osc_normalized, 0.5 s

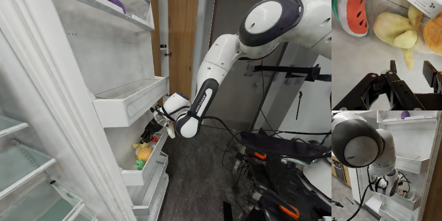R 730 -8 100, 61 24 -75, -44 89 -7, 44. Camera 412 369 521, 35 -82 -45, -92 -38 -3

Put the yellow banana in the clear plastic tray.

[0.070, 0.064, -0.095, -0.055, 0.001, 0.086, 0.00]
